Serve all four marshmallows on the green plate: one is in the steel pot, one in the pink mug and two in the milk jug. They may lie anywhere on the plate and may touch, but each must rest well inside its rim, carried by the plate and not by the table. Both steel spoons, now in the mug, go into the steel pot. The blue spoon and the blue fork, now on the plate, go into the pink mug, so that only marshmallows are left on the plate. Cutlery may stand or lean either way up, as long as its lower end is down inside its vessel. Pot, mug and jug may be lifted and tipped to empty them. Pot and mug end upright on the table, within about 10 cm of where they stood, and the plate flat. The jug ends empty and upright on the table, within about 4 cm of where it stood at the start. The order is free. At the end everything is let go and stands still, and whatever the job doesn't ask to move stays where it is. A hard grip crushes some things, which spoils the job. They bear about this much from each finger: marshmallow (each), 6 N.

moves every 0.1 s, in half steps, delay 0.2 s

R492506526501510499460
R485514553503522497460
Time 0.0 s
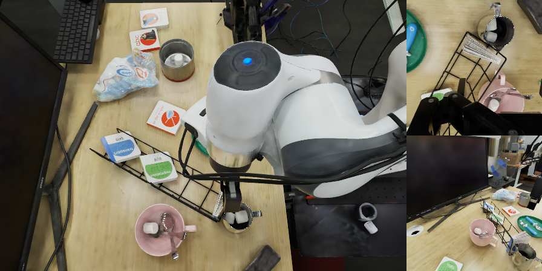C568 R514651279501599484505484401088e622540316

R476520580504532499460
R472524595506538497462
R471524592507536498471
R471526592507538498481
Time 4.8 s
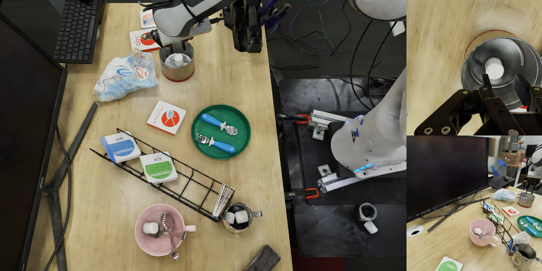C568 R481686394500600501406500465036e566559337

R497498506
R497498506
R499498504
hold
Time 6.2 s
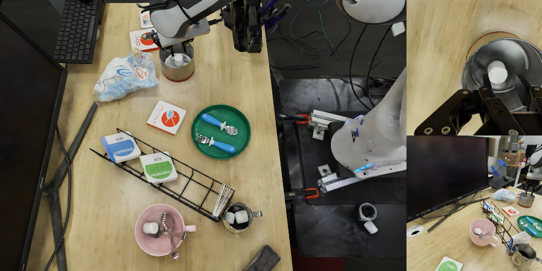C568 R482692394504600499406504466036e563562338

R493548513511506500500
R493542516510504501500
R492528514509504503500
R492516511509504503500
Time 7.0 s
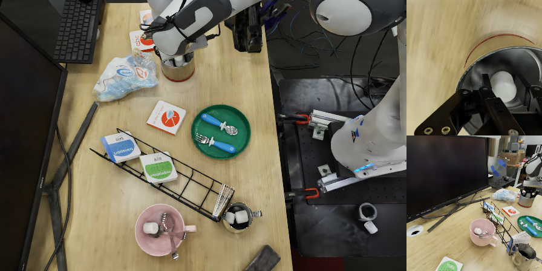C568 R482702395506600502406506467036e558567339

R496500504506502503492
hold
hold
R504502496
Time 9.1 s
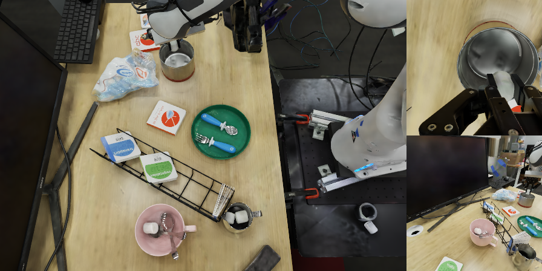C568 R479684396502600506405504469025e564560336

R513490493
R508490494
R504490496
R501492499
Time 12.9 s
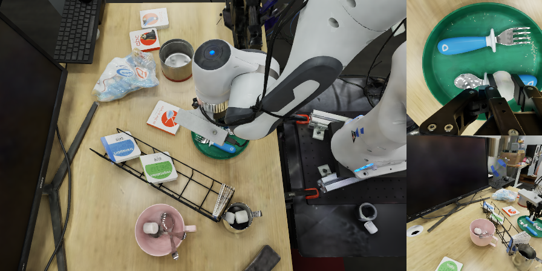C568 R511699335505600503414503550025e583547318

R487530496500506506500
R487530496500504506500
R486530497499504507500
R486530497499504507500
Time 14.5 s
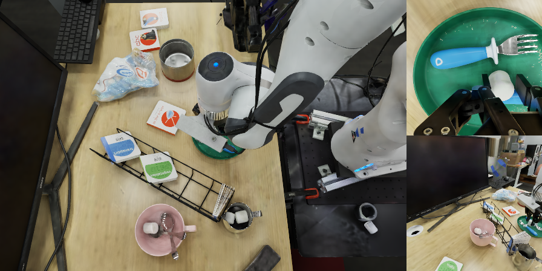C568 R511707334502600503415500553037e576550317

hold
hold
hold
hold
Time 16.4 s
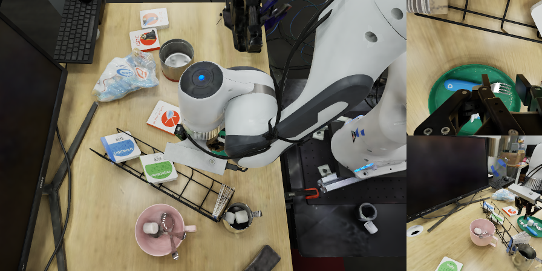C568 R500686310499600501403499524037e589544314

R481472425503472497500
R481476431504474496500
R479480427504472496500
R476484424503472494500
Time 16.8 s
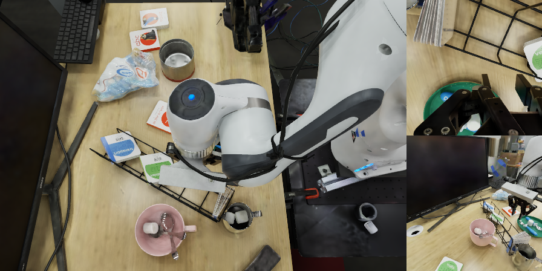C568 R496682298499600500401499511037e589544312

R476490432504474496500
R474492430504474496500
R472494425504472493500
R474496430504474493500
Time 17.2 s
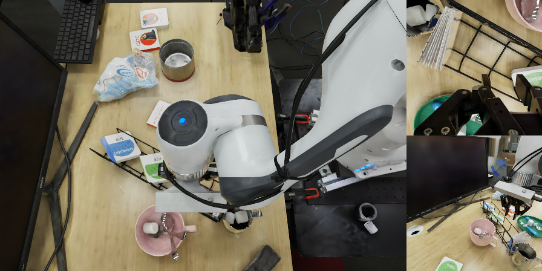C568 R493679286498600500400498498037e588545309

R471498424506472494500
R468500421504472496500
R471502430504474496500
R471504430504474496500
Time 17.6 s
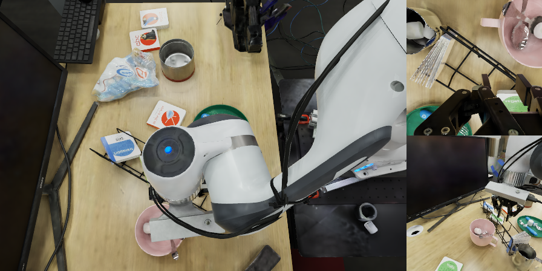C568 R489677274498600499401498484037e584547306

R472506437506476494500
R475508442506478494500
R478510451507482496500
R483510469507488496500
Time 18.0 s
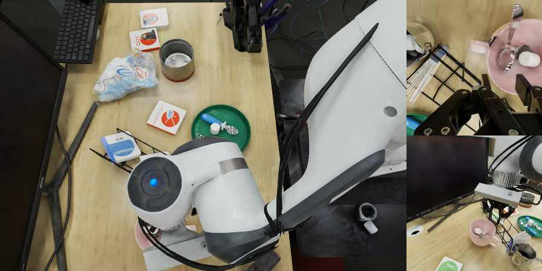C568 R485676263499600498404498472037e580549303

R487514479507488496500
R490516485507490496500
R491516486507490496500
R493516487506490497500
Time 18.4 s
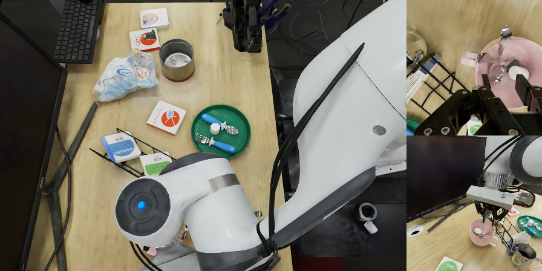C568 R483677258499600498406499467037e577551301

R493516487507490498500
R494516489507492498500
R493516487507492498500
R493514490507492498500
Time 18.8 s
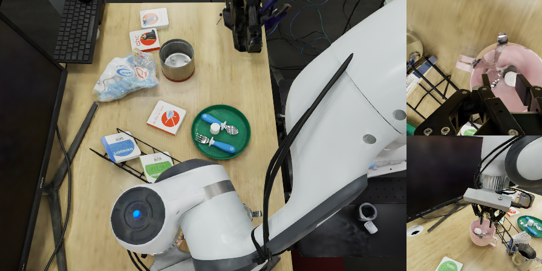C568 R482679255500600498407499463037e575553300

R494512494507494498500
R496508499507496498500
R497506503507498498500
R499506504507498498500
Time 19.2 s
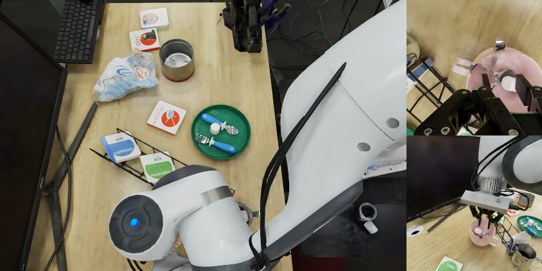C568 R481680253500600498408499461037e574554299

R500506506507498498500
R501506504506498497500
R500504503
hold
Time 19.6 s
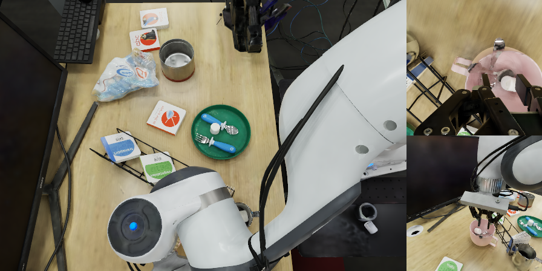C568 R481680253500600499409500459037e573554299

hold
hold
hold
hold
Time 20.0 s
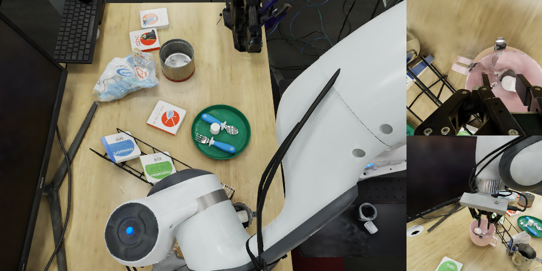C568 R481681254501600500409501459037e573554298

hold
hold
hold
hold
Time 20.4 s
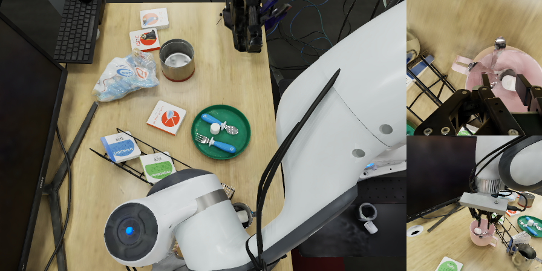C568 R481681254501600501408501460037e573555298

R510504484500502500500
R517510466
R522516452500504500500
R525520443500506500500
R518526453499506501500
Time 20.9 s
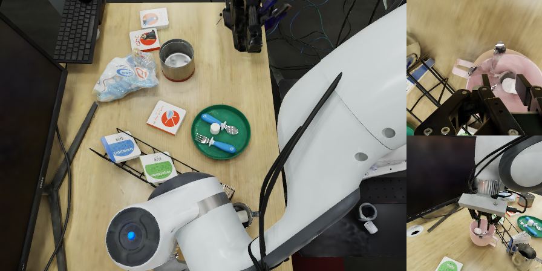C568 R483681251501600501408501461037e573555297

R509532465
R500536480
R491540489
R490530493
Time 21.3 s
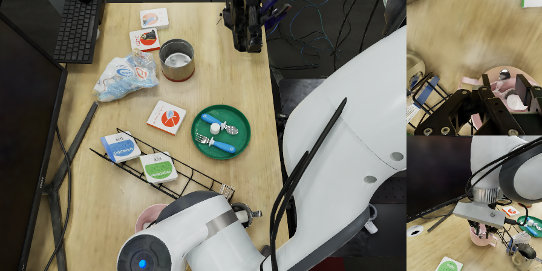C568 R487685245502600502407503463037e572556295

R490520493
R490510493497500506464
R490504493497500506464
R490502493496500504467
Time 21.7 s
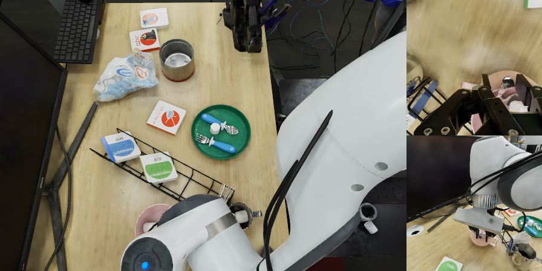C568 R487688245503600502407503463033e571557294

R493504493497500503477
R497504497499500501485
R500504497499500501485
R501502499499500501485
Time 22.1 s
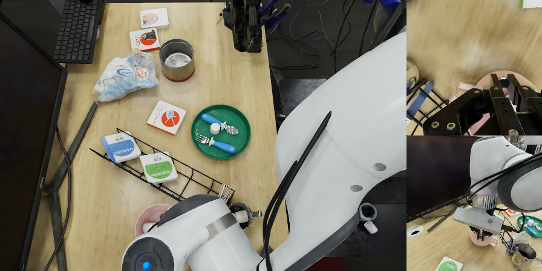C568 R485688244501600501407501463016e571557294

hold
R503502500
R504502501
R504502501
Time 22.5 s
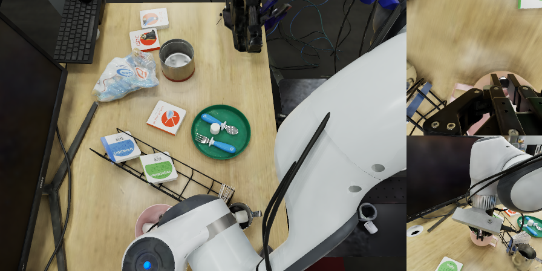C568 R485688244500600501407500463016e571557294

R507486496497500497490
R508468491494500497490
R513450484489500494490
R515430479487500493490
R517416477483498492490
R521410479484496490490
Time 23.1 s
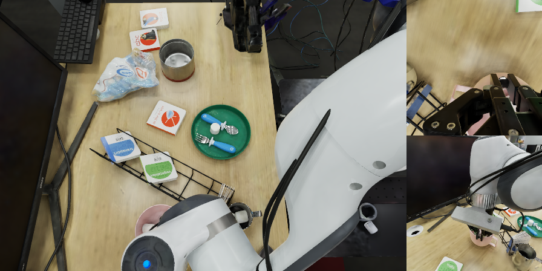C568 R485686242500600497406499465016e572556295

R522408477483496489490
R522410477483496489490
R517414486491496492490
R510418493500494494490
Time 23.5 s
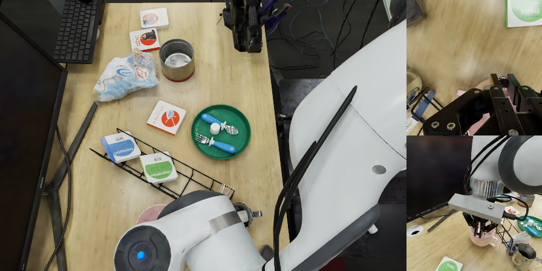C568 R486676238502599489406498466016e575554297

R496436516514494500490
R485452530524496504490
R479468538528498505490
R485476530523500503490
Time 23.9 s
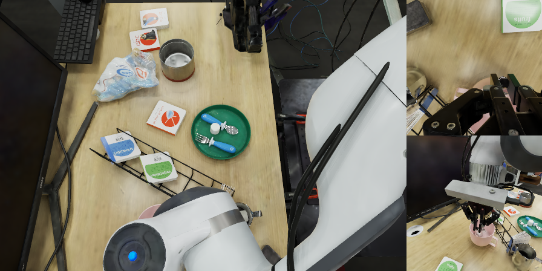C568 R485668238501600493407498464016e578552298

R485480527521500501490
R485484527518500501490
R483486526518500501490
R483488523516502501490
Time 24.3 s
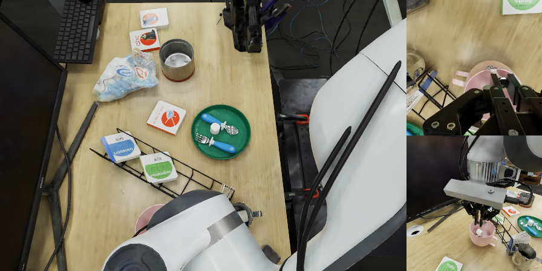C568 R483667242497600502407498463016e578552298

R483488520514502500490
R483488520514502500490
R483488520516502498490
R487488516513502498490
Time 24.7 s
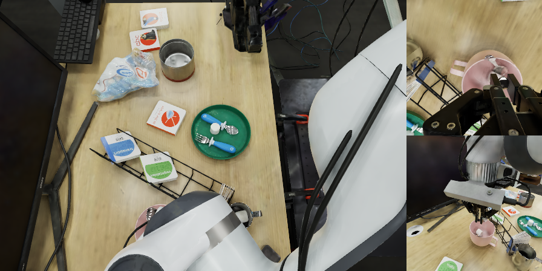C568 R481667245495600508407498463015e577552297

R490488510510500498490
R494488506508500497490
R497488506507500496490
R497488506506502497490
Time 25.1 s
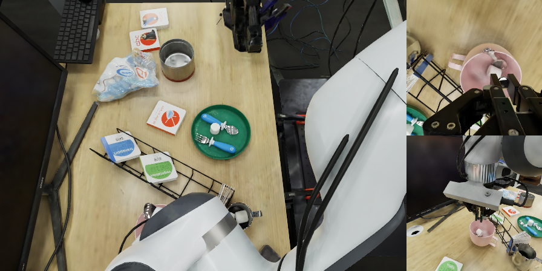C568 R480667246494599511407498463015e577553296

R497488506506502497490
R496488504
R499492501
hold
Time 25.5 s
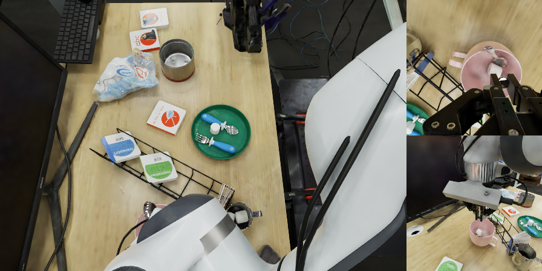C568 R480666247495599513407500464015e577553296

hold
hold
hold
hold
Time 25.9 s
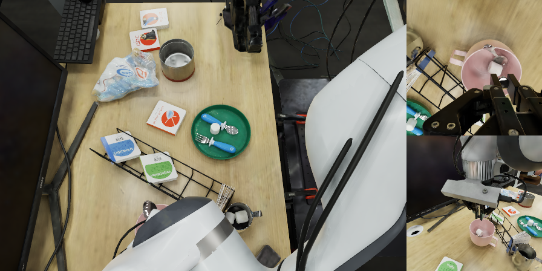C568 R479665247496599514407501464015e577553296

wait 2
R500484523
R499468544
R500462572
R503458592
R510462593
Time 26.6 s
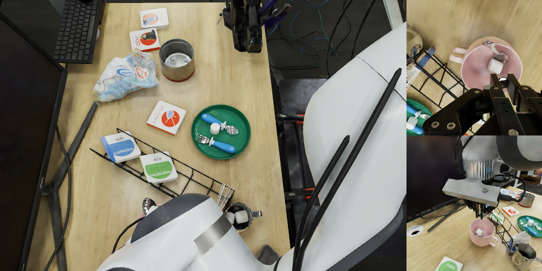C568 R478664250495599514406501466015e577552297

R518470599
R524474599499494499490
R527480590499494499490
R525482592496498499490
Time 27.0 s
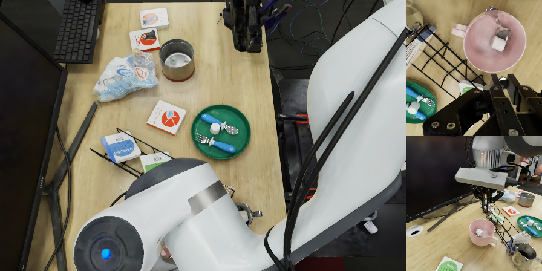C568 R476659264495599515406501467015e580550301

R522484594493500499490
R521486587492502500490
R521486590489504500490
R521488587487506502490
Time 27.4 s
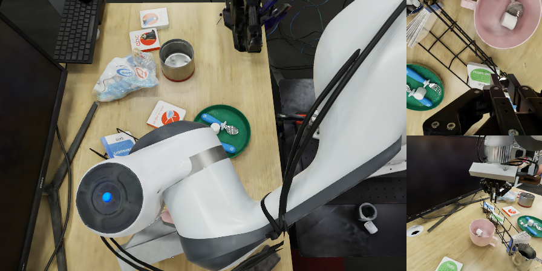C568 R476657278497599516405502469015e583548305

R519490578487506502490
R518492579486506503490
R517494580486506503490
R514496575486506503490
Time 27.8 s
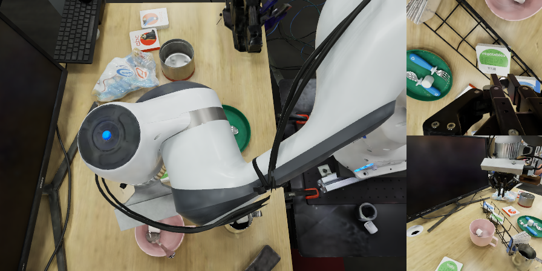C568 R476656292499599515403503475015e586546309

R512496579486506503490
R512496582487506504490
R512496573487506504490
R512498576486506506490
